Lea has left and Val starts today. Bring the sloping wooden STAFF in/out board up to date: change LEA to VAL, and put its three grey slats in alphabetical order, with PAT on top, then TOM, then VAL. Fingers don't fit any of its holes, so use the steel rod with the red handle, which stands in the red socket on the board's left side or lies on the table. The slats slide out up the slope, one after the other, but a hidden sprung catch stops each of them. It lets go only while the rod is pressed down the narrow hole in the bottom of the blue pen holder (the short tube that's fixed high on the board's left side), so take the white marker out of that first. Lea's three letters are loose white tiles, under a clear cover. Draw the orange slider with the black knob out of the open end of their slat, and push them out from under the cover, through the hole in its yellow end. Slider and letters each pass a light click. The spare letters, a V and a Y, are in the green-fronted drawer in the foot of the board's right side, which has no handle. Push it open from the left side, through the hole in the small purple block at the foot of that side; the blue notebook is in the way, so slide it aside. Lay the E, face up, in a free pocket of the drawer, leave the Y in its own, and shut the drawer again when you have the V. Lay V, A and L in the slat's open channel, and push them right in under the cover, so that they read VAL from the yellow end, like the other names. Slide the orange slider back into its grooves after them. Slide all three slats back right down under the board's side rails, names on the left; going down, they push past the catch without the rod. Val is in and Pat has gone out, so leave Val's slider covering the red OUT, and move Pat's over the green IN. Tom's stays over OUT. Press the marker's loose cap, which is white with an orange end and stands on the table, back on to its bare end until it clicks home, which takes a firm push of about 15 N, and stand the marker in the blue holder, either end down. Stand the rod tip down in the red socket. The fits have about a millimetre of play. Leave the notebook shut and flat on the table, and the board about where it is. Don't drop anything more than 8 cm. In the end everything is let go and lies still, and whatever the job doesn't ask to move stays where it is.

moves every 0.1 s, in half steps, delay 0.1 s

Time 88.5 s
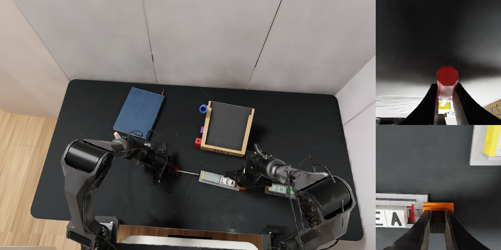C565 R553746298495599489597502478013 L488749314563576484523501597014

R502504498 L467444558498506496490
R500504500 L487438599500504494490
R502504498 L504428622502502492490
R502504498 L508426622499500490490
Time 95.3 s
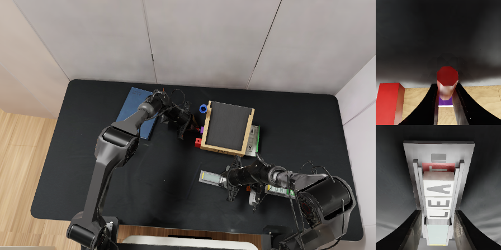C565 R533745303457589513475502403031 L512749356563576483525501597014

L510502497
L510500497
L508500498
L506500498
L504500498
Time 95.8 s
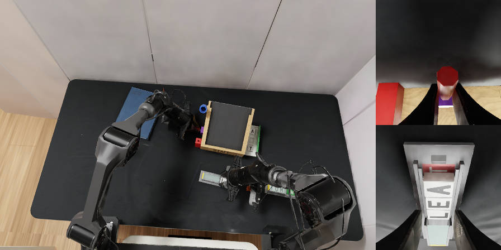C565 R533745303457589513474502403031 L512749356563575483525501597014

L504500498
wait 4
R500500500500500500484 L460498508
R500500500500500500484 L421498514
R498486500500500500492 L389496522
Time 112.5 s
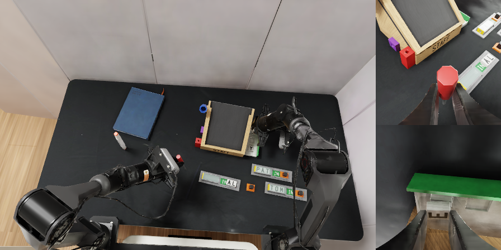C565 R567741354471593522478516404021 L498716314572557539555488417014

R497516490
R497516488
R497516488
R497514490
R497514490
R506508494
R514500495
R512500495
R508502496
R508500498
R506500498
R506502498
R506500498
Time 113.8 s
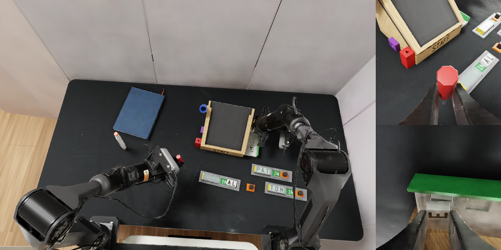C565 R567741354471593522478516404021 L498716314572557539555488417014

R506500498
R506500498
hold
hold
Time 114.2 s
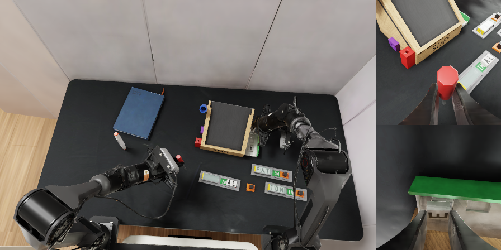C565 R568741354471593521477515404021 L498716314572557539555488417014

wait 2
R498508496
R498516496
R500518496
R498518494
R497518490
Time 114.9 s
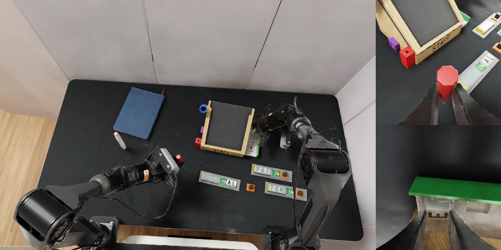C565 R568741354470593521478515404021 L498716314572557539555488417014

R495516488
R493516486
R493516484
R489516485
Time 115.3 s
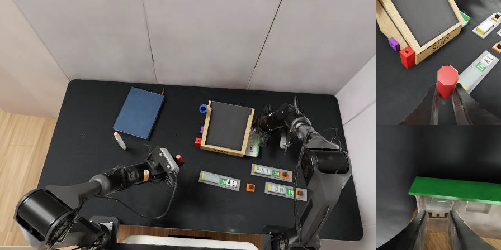C565 R568741354470593522477516404021 L498716314572557539555488417014

R485518487
R487518487
R489516487
R489516487
R489516487
R489518487
R489516487
R487516487
R489518487
R495508490
R504500494
R504500494
R502502496
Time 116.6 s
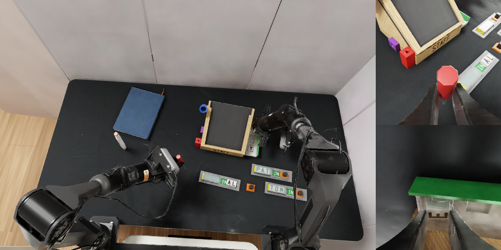C565 R568741354470593522478515404021 L498716314572557539555488417014

R500502496
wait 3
R498508496
R498516496498502500500
R498518496
R498520496
R498520492
R495518490
R493518486
R491518484
R489518487
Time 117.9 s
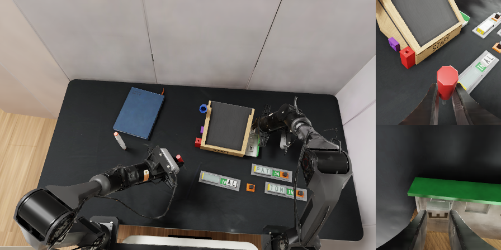C565 R568741353470593522477516404021 L498716314572557539555488417014

R487518489
R487520487
R487518489
R487518489
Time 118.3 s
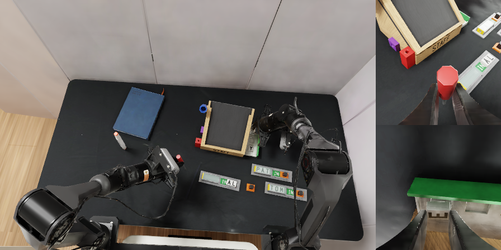C565 R568741353471593522476515404021 L498716314572557539555488417014

R487518489
R489518489
R489518487
R487518487
R487518489
R496508492
R504498494
R504500496
R502500496
hold
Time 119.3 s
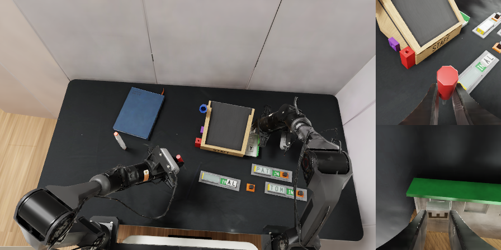C565 R568741353471593521477515404021 L498716314572557539555488417014

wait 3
R498508500
R498514502
R498516500
R498518500
R498520498
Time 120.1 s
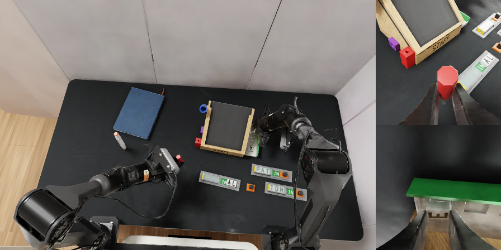C565 R568741353471593521477515404021 L498716314572557539555488417014

R496522496
R496520494
R494520492
R491520488
R491520486498498500500
R491520488
R487520491
R487520491
R487520491
R487520491
R487520491
R487520491
R487520491
R487520491
R487520491
R496502492
R502484496
R497480480494500506500
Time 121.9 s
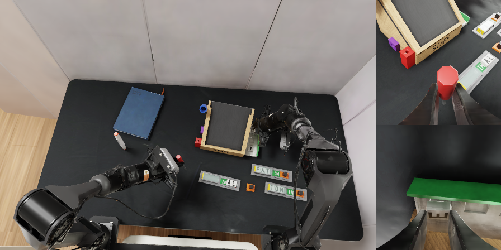C565 R568741353471593521477515404021 L498716314572557539555488417014

R492476466491498514500
R486474455489498525500
R479472447490500531500
R480476465495500522500
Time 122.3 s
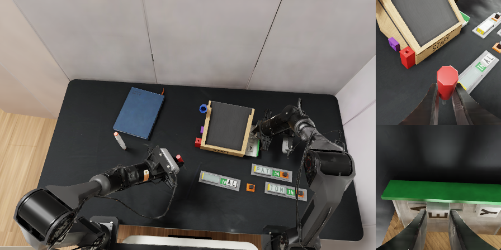C565 R567740345462592512478503403021 L498716314572557539555488417014

R485480487501500512500
R490480505504500506500
R492480508506502504500
R494480508506502504500
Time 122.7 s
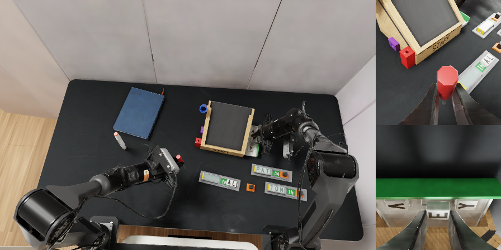C565 R566740342458590509478500402021 L498716314572557539555488417014

R495480510506502504500
R496486508
R498492504
R500496502
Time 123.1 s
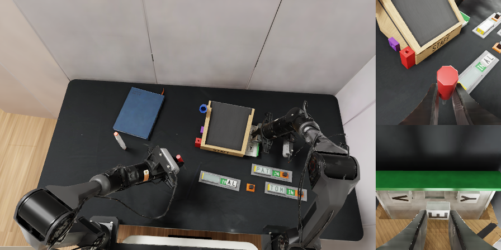C565 R565738343456589512477501403021 L498716314572557539555488417014

hold
hold
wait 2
R498504504509500482500
R498508508518500465500
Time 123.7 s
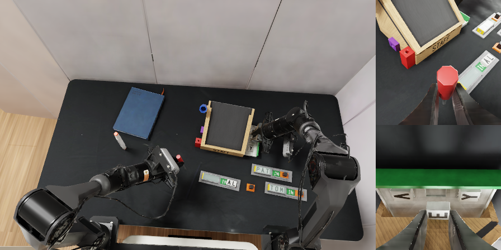C565 R565738343457589512477502403021 L498716314572557539555488417014

R499522510516502467500
R501534512513500477500
R502526508507500490500
R504518506504500494500
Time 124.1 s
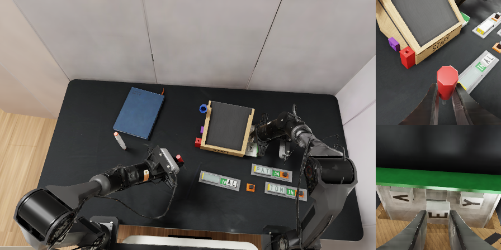C565 R565740343470593519478512403021 L498716314572557539555488417014

R504514504
R502512504
R502512502
R502512502
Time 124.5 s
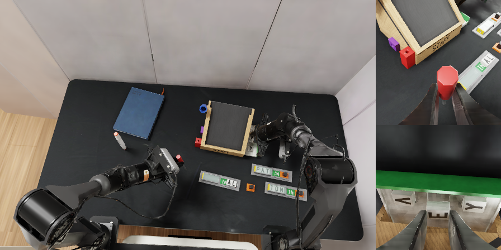C565 R565741343470594519478513403021 L498716314572557539555488417014

R500510502
R500506502
hold
hold
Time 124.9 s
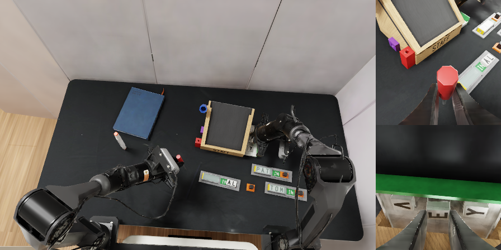C565 R565742344471594519478513403021 L498716314572557539555488417014

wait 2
R502504504
R506510506502502502500
R506510506
R504506502
R500502498
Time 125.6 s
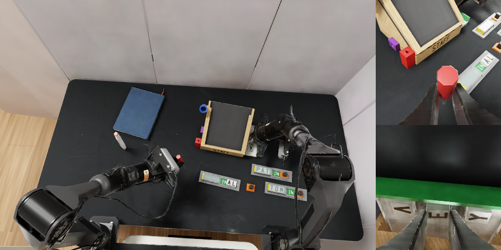C565 R565743344472594520479514403021 L498716314572557539555488417014

R498500494
R498500492
R495500490
R494500492
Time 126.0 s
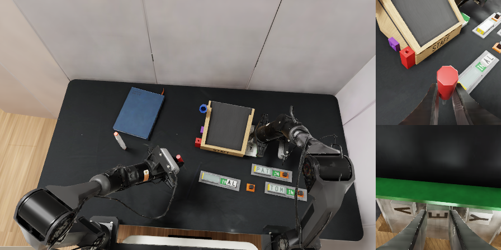C565 R565743344472594521478515404021 L498716314572557539555488417014

R492500492
R492500492
R494500492
R496498496
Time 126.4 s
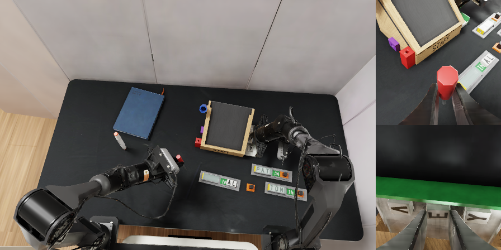C565 R565744344472594520478514403021 L498716314572557539555488417014

R498498496
R498498496
R498498496
hold
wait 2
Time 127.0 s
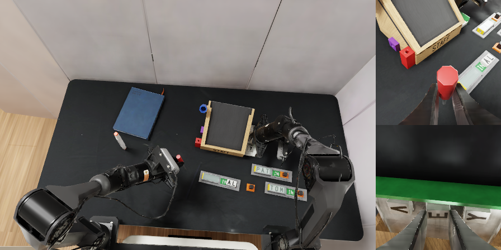C565 R565744344471594521478514404021 L498716314572557539555488417014

hold
R504500502
R508500504
R508500504498500500514
R504500504498498500505
R504500504
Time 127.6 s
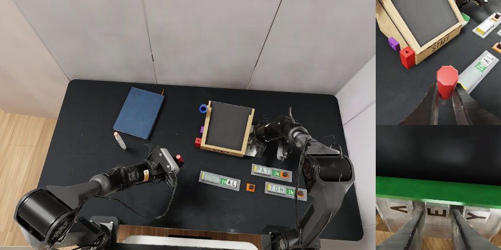C565 R564744343471594520478514404029 L498716314572557539555488417014

R504498506
R506500506
R506500506
R506502504
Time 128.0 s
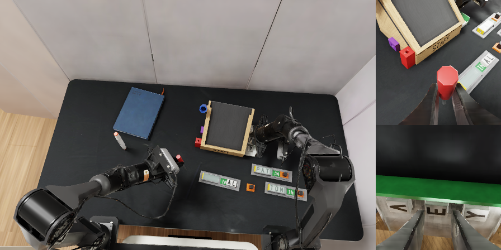C565 R565743344471593520477514404026 L498716314572557539555488417014

R506484502
R504466500
R507472518494500502504
R510480540490502507500
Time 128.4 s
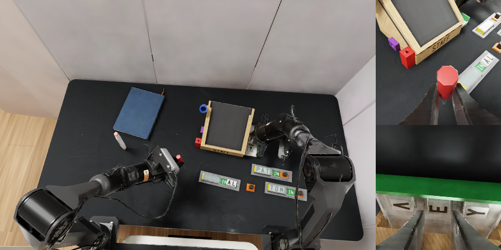C565 R565740346469593518478512403028 L498716314572557539555488417014

R515490551486502509500
R515502549483500511500
R509506528486500507500
R505504510492500502500
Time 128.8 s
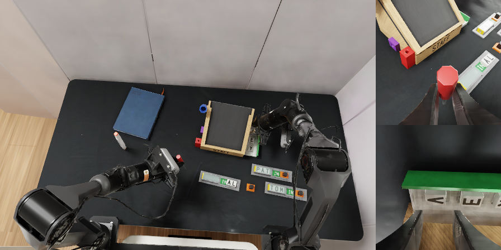C565 R567740354465593512478504403029 L498716314572557539555488417014

hold
hold
hold
hold
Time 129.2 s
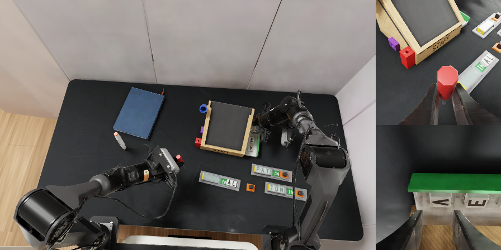C565 R567740354465593511477503403029 L498716314572557539555488417014

R498506496
R494510496
R494510496
R496508496
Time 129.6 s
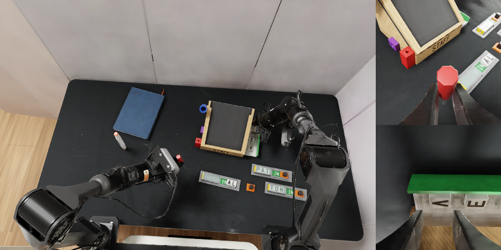C565 R567740353465593511477502403029 L498716314572557539555488417014

R496506498
R496506500
R498504500
R498504500
R498504500
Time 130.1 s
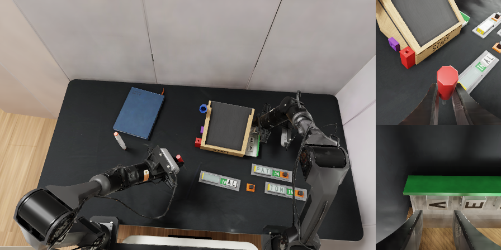C565 R567741353465593510477502403029 L498716314572557539555488417014

hold
hold
hold
hold
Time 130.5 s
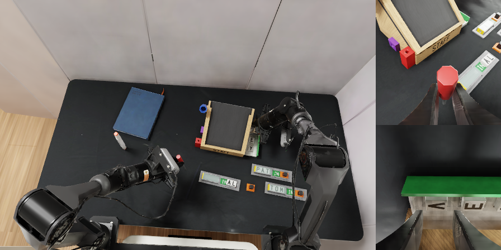C565 R567741353465593510477502403029 L498716314572557539555488417014

R498504500
R498508502
R498514502
R500520502
R500514502
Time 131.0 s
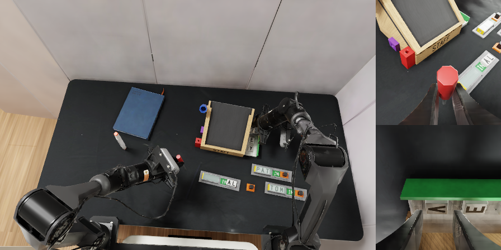C565 R567743353466593510477502403029 L498716314572557539555488417014

R500508500
hold
hold
hold
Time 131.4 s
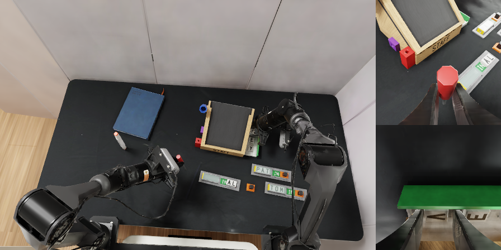C565 R567744353466593510477502403029 L498716314572557539555488417014

hold
R498498502500498502486
R500498502500500502486
R500498500500500502492
R500500500500500502495
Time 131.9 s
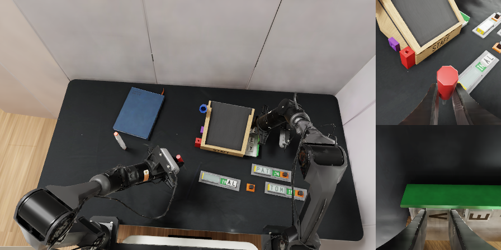C565 R567744353465593511477503403021 L498716314572557539555488417014

R498500500500500502495
R498500500500500500495
R500486498498500500505
R500472498
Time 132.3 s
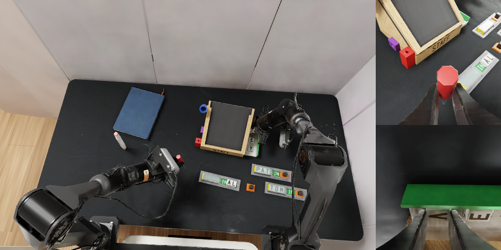C565 R567744353465593511477503403021 L498716314572557539555488417014

R500460498
R500452498
R501446482
R502448462504498498500
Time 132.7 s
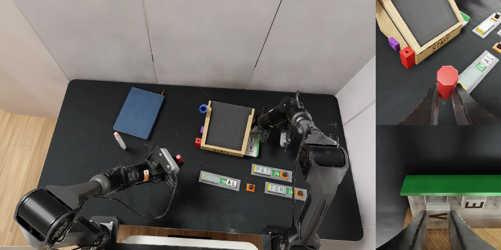C565 R566739353464593510477501403021 L498716314572557539555488417014

R530462454
R556478459
R577494470
R585502476
